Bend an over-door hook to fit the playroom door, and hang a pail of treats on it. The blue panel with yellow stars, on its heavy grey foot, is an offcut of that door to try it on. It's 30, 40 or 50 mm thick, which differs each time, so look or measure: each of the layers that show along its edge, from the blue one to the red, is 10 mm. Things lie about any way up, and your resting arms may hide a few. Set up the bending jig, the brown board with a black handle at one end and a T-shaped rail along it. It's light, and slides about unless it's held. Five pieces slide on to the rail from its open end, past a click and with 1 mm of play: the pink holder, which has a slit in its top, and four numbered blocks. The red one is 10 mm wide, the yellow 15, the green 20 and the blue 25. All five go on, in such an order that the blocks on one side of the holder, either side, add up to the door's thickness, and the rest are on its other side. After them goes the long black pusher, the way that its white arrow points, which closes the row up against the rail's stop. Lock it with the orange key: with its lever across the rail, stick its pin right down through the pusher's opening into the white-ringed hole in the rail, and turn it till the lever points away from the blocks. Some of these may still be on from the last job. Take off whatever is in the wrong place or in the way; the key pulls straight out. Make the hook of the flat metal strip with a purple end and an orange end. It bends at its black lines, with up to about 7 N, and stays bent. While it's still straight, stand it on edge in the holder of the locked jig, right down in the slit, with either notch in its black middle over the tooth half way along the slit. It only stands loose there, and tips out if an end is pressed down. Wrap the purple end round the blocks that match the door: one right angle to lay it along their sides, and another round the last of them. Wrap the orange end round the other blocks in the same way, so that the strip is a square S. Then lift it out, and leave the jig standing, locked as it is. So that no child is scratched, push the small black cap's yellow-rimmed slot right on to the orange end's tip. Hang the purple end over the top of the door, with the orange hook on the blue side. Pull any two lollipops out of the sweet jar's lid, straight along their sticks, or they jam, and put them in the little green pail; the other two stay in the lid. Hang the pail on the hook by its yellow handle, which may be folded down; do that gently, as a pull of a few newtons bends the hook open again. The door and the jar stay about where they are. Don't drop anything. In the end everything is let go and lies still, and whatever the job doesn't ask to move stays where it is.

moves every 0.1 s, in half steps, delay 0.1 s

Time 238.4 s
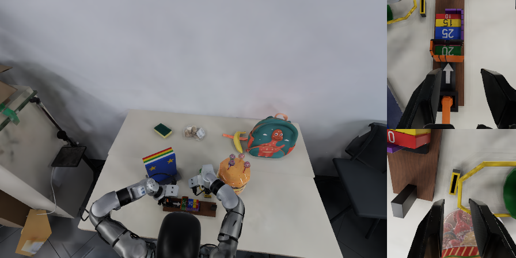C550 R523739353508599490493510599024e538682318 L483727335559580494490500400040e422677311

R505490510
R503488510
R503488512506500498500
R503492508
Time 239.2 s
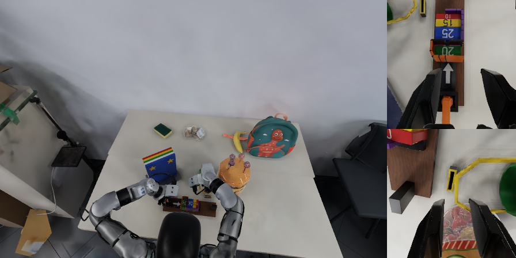C550 R523738355509599492493509599024e537680318 L483727335559580494490500400040e422677311

hold
R502514500504498500500
R502526500506496500500
R502536496504494500500
R502528496
R504522498
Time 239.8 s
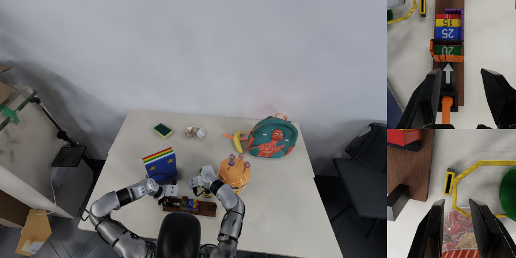C550 R523741355509599495491506599024e538681318 L483727335559580494490500400040e422677311

R502520498
R502522496
R502522496
R502522496
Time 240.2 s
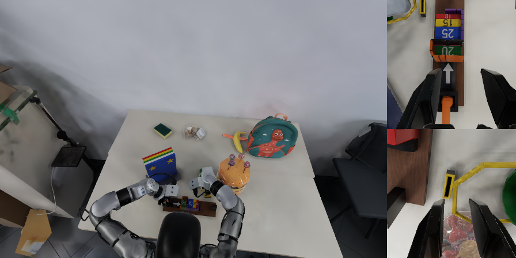C550 R524744355509599495491506599024e538683318 L483727335559580494490500400040e422677311

R502524496
R500518498
R502512498
R500506498
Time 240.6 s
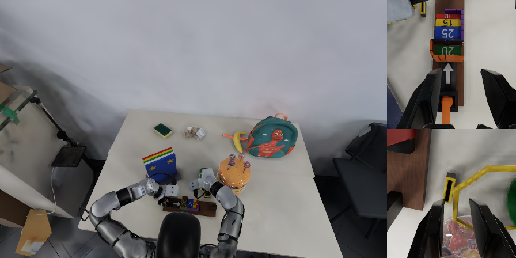C550 R524747355509599495491506599024e538684318 L483727335559580494490500400040e422677311

R500506496500500500476
R502506496500500500476
R502506496500498500489
R500506496
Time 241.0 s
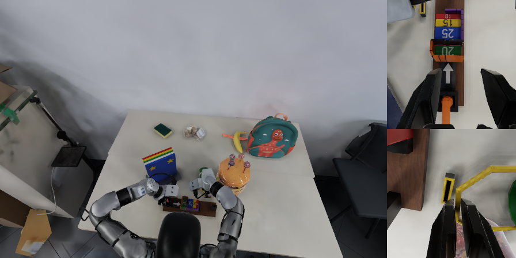C550 R524747355509600496490505599005e538685318 L483727335559580494490500400040e422677311

R500504496
R500504496
hold
hold
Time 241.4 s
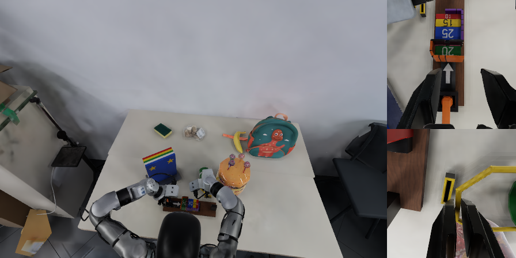C550 R524747355509600497490504599005e538685318 L483727335559580494490500400040e422677311

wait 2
R496478496
R491454493
R484432481
R480422476
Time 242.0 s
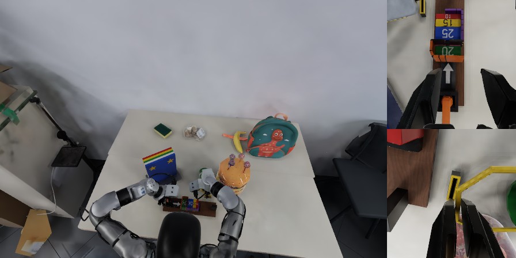C550 R524744353510599495490506599005e539682318 L483727335559580494490500400040e422677311

R482450477
R487476489
R492492501
R495490506
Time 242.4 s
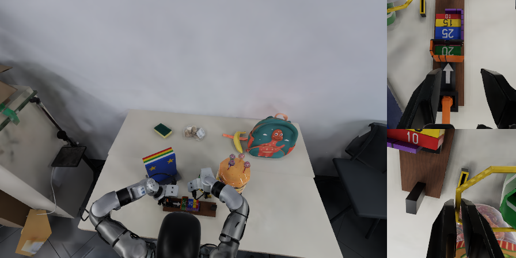C550 R522737350510599495490506599005e541677316 L483727335559580494490500400040e422677311

R495490506
R495490506
R497492506
R498496504
hold
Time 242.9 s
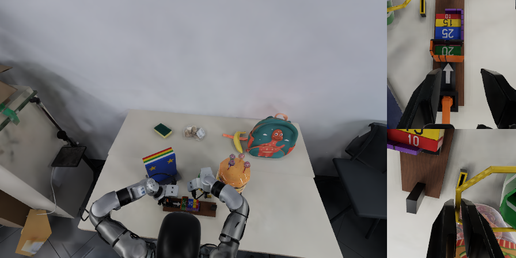C550 R522736350510599495490506599005e541676316 L483727335559580494490500400040e422677311

hold
R489468487508488505496
R478438472517476513496
R478426456521464514496
R479434446519458512496
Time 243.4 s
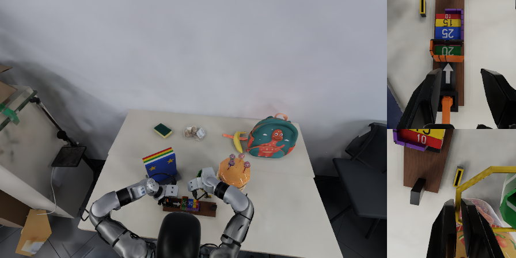C550 R521728348505600504483497599005e545672313 L483727335559580494490500400040e422677311

R505456441514454503496
R523472440512450497496
R545492440509450489496
R555500441507450483496
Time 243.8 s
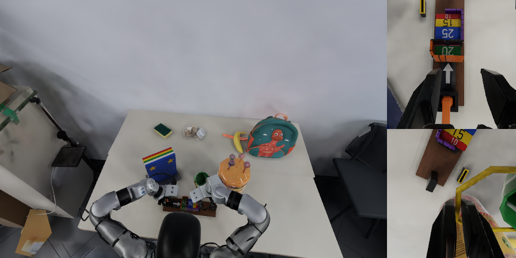C550 R523719339499599514461487591005e555666303 L483727335559580494490500401040e422677311

R537508459503464486496
R539506459503464486496
R548506454503460484496
R543506462503470486496
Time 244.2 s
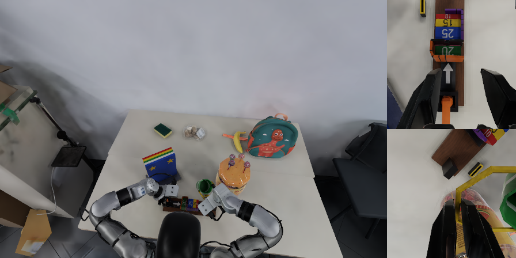C550 R531718332502598519442486580005e563666292 L483727335559580494490500401040e422677311

R539508459501464484496
R546506454503460484496
R541506462501470488496
R541510464499464484496
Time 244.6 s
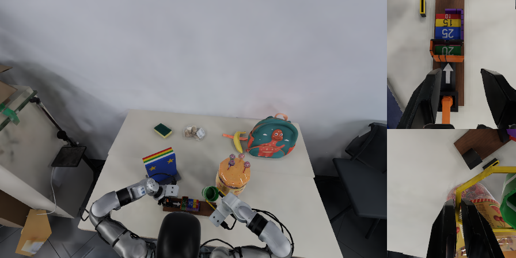C550 R540717325505597525426487566005e568669279 L483727335559580494490500401040e422677311

R549512464498460480496
R573516466498458476496
R576524474494456472496
R579530489490456471496
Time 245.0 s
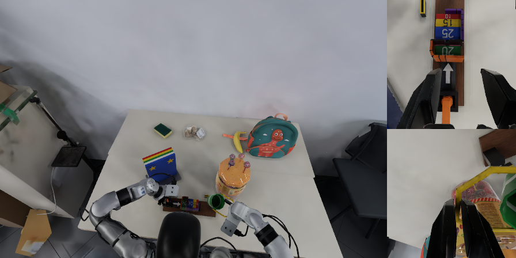C550 R548717321510595529414494550005e569671271 L483727335559580494490500401040e422677311

R582532499487460469496
R558526499488474479496
R558528501488476477496
R565530507486472475496
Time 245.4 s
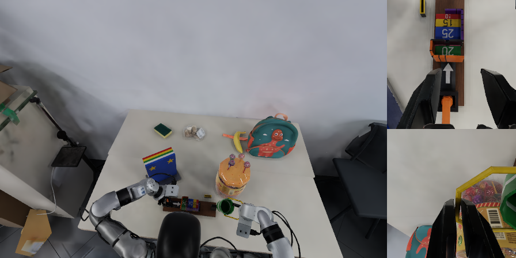C550 R560720322518594530405508531005e569671271 L483727335559580494490500401040e422677311

R556528503488478479496
R559526505486478477496
R561526511486474475496
R570526520481468467496
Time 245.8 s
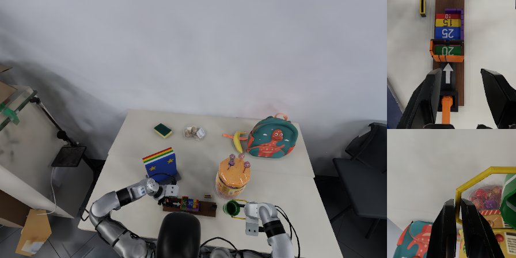C550 R568723325524592530403520516005e569671274 L483727335559580494490500401040e422677311

R570522520479468468496
R549516510484480475496
R543510510484482477496
R533508513484482481496
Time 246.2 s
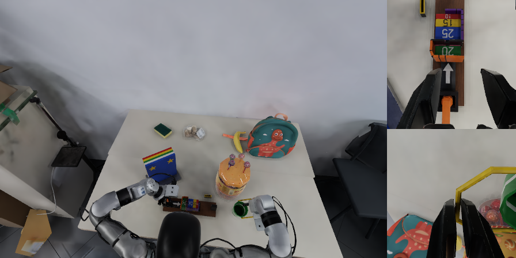C550 R577725329534590527407535498005e568670281 L483727335559580494490500401040e422677311

R536508517484480479496
R529508508489488485496
R524508504489490487496
R520510502489492487496
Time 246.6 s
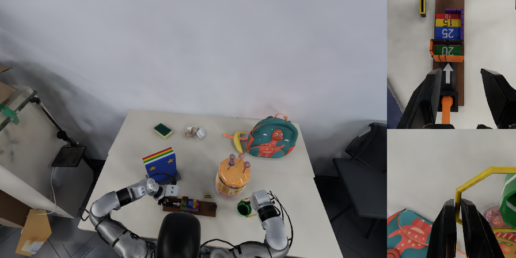C550 R581725333538589526411543486005e567670285 L483727335559580494490500401040e422677311

R522510504489490487496
R522510502489490487496
R522510504489490487496
R520510504489492487496
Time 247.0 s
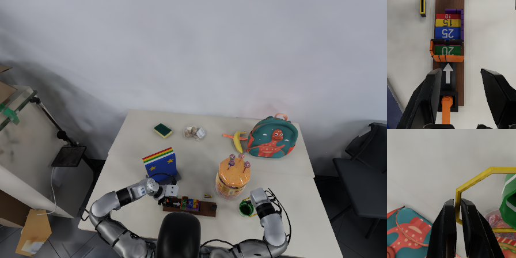C550 R584726335542587525414547480005e566670287 L483727335559580494490500401040e422677311

R518510501491494489496
R516508497493496493496
R511508493494498495496
R507508493494500497496
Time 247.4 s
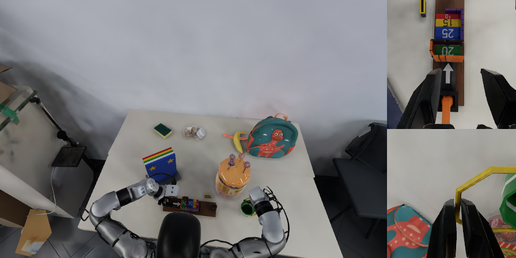C550 R585726336544586525417550475005e566670289 L483727335559580494490500401040e422677311

R505508494496500496496
R505508494
R505508494
R503508494
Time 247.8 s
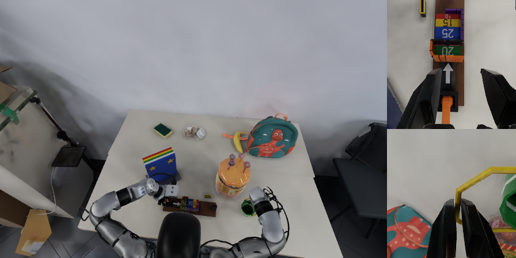C550 R586726336545586524417550475005e566670289 L483727335559580494490500401040e422677311

R504504496
hold
hold
hold
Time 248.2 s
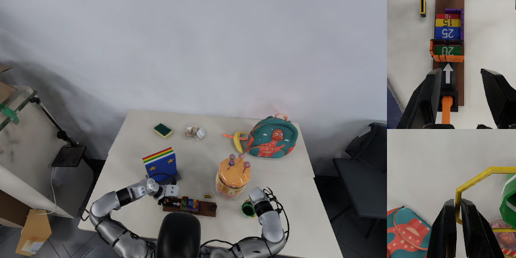C550 R586727335545586523417550474005e566670289 L483727335559580494490500401040e422677311

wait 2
R500516498
R500528496500504500496
R496534496
R494522500
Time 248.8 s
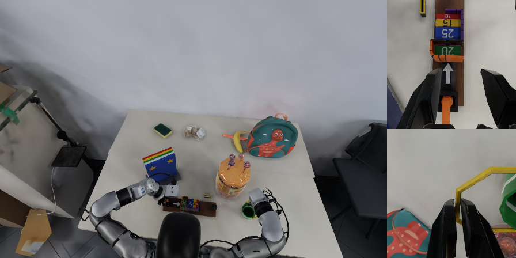C550 R587730335546586522418551474005e566671289 L483727335559580494490500401040e422677311

R496512502506502498496
R498508500507502489496
R492500499508502479496
R488490499510500471496
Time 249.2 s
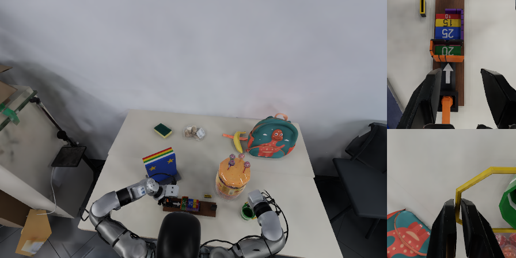C550 R587732335554581525422559477005e566672290 L483727335559580494490499401040e422677311

R484484497511500465496
R482482497511500463496
R484488497508502477496
R490498495503502492496
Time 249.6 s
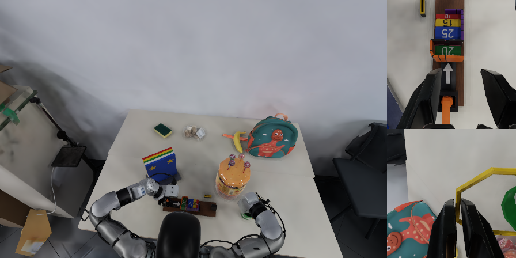C550 R585729335568567530436574481005e566673291 L483727335559580494490499401040e422677311

R496504494
R498504496
R498504496
R498504496
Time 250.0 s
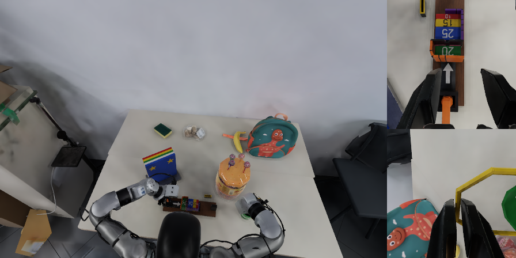C550 R585728335570564531438576482005e566673291 L483727335559580494490499401040e422677311

R498504496
R498504496
R498504496
R498504498
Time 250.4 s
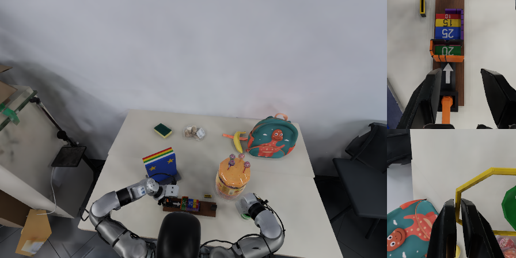C550 R585728335570565531438576482005e566673291 L483727335559580494490499401040e422677311

R500502498
hold
R500498498498500500518
R498494500498500500518
R502490502500500498514
R504488506
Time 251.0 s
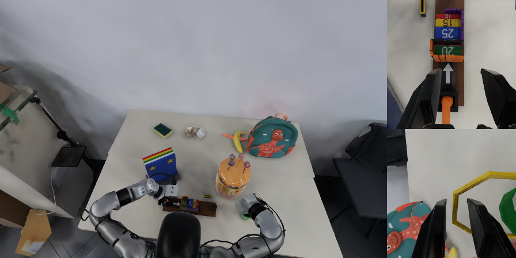C550 R584729334568567529436574481020e566673291 L483727335559580494490499401040e422677311

R482468497
R459450489506500498500
R432456482507502509500
R420474481506504522500
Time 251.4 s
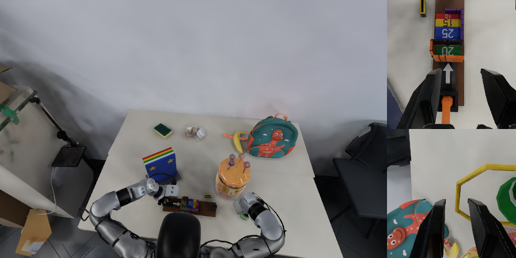C550 R580725332568567529435574482022e566672290 L483727335559580494490499401040e422677311

R428486484506506526500
R427492488508508527500
R425494488508510529500
R431494492508508527500
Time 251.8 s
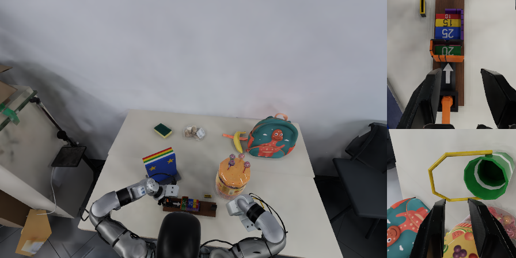C550 R565724328557578528422561487022e566670289 L483727335559580494490499401040e422677311

R430498498508508529500
R424504506511510531500
R435502509510508525500
R433508520510508527500
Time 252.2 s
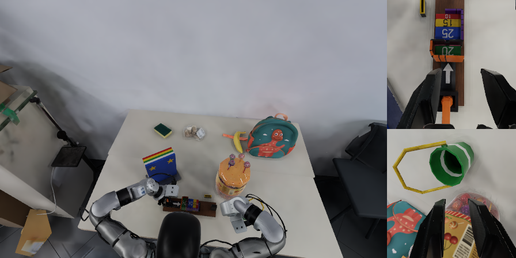C550 R554725327545585528413548492022e565669290 L483727335559580494490499401040e422677311

R432514526508510529500
R434514528508508527500
R439514537508510527510
R442518547510510527510
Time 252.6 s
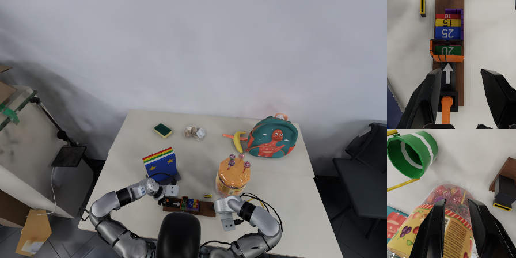C550 R543728330531591528406533497023e563670295 L483727335559580494490499401040e422677311

R438522553510512529506
R440522557510512529526
R443518561512510527526
R449516558512510525515
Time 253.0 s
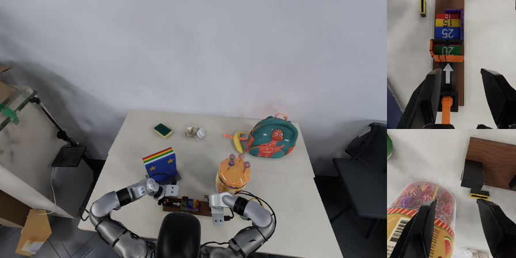C550 R531734337515595528401515503048e560673301 L483727335559580494490499401040e422677311

R462508549512508519500
R477512542509506511500
R487514535508504505500
R493516531508502503500
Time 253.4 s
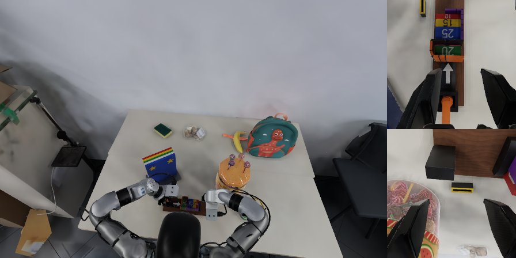C550 R524739344506595530400504507056e557676306 L483727335559580494490499401040e422677311

R496512526508502501500
R498510524506502500500
R498506522
R500504520506502500500
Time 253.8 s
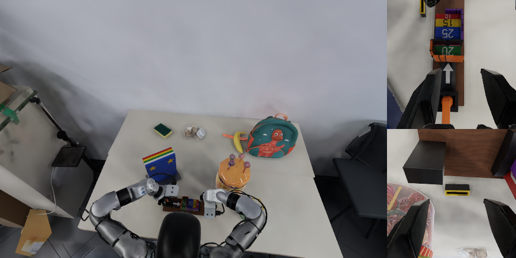C550 R523742346504595531400502508056e555678308 L483727335559580494490499401040e422677311

R499504518506502501500
R499506518506502501500
R499502518
R501496516
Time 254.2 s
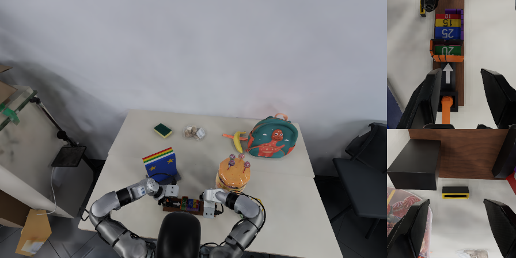C550 R523745347503595531400500509056e554680309 L483727335559580494490499401040e422677311

R503492512
R503492510
R503490510
R501492508
